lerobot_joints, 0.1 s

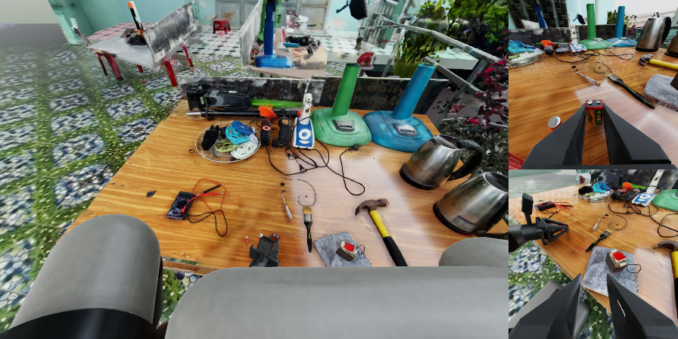R joints 32 91 -38 -112 27 -48 14, 243 -253 122, 77 48 -41, 52 -85 -1, 37. L joints 23 16 -31 -73 -7 -37 5, 390 -18 49, 86 -50 -13, -50 -87 0, 24. Torso joints 704. Base. Camera 64 58 739, 70 -1 -72, -1 -100 0
{"right_j1.pos": 32.3, "right_j2.pos": 91.3, "right_j3.pos": -38.0, "right_j4.pos": -111.7, "right_j5.pos": 26.9, "right_j6.pos": -47.7, "right_j7.pos": 13.6, "right_grip.pos": 41, "left_j1.pos": 22.6, "left_j2.pos": 16.4, "left_j3.pos": -31.1, "left_j4.pos": -72.7, "left_j5.pos": -7.2, "left_j6.pos": -36.6, "left_j7.pos": 4.7, "left_grip.pos": 27, "t1.pos": 703.9, "forward.pos": 0.0, "left.pos": 0.0, "turn_left.pos": 0.0}

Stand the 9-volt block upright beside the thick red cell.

{"right_j1.pos": 32.3, "right_j2.pos": 91.3, "right_j3.pos": -38.0, "right_j4.pos": -111.7, "right_j5.pos": 26.9, "right_j6.pos": -47.7, "right_j7.pos": 13.6, "right_grip.pos": 43, "left_j1.pos": 24.9, "left_j2.pos": 14.4, "left_j3.pos": -26.7, "left_j4.pos": -72.7, "left_j5.pos": -9.6, "left_j6.pos": -37.0, "left_j7.pos": 1.7, "left_grip.pos": 0, "t1.pos": 703.9, "forward.pos": 0.0, "left.pos": 0.0, "turn_left.pos": 0.0}
